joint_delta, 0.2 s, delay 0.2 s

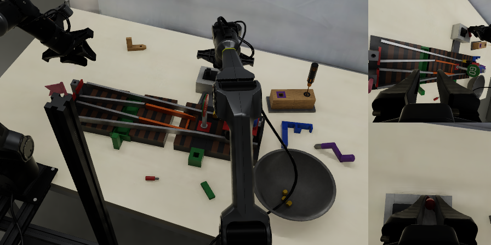R joints 21 143 -125 -6 52 18, 544 -58 70, 41 7 -91, 18 -98 0, 15. L joints 13 76 -54 -37 60 9, 292 247 207, 40 -43 -81, 28 -78 56, 28. Camera -360 -317 960, 57 25 -78, 40 -92 0

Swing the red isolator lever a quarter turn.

R480514475509506480494 L500500500500500500501
